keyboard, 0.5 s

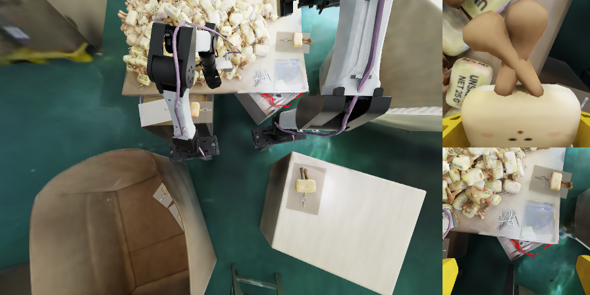R 182 418 424, -6 89 46, 99 -1 14, 94. L -101 764 426, 0 100 1, 32 1 -95, 71. Camera 866, -8 99 13, 100 8 0

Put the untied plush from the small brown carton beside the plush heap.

L> d4 f55 w3 k1 e8 j1 x13
